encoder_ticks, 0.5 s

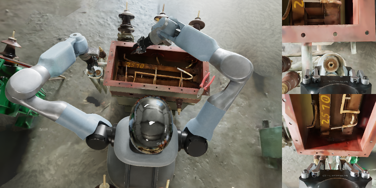R joints -113 -69 87 83 -89 25 46, 507 111 807, 1 64 -77, -100 2 0, 32. L joints 91 40 -46 -97 -43 11 62, 432 353 660, -1 -9 -100, -100 6 1, 55. Camera -42 33 1701, 30 1 -95, 7 -100 2
767,1267,3038,2991,1036,2331,2573,32,3083,2506,1525,941,1554,2171,2758,55

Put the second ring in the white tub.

767,1267,3038,2991,1036,2331,2573,32,3038,2512,1524,948,1546,2172,2803,54
